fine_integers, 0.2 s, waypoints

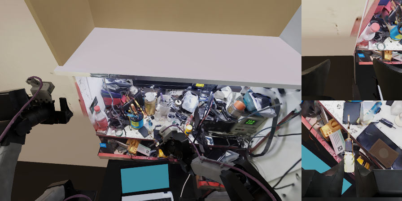R 279 -101 60, 60 63 -50, 73 -69 2, 18. L 268 351 326, 84 0 -54, 0 -100 1, 87. Camera -80 -44 823, 67 2 -74, 6 -100 3
27874,-10061,5999,-22250,-9765,-13030,1837,26761,35100,32562,27453,157,15083,8700

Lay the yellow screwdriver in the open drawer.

25929,-10450,-155,-21641,-10875,-12016,0,26763,35100,32570,27451,155,15088,8700
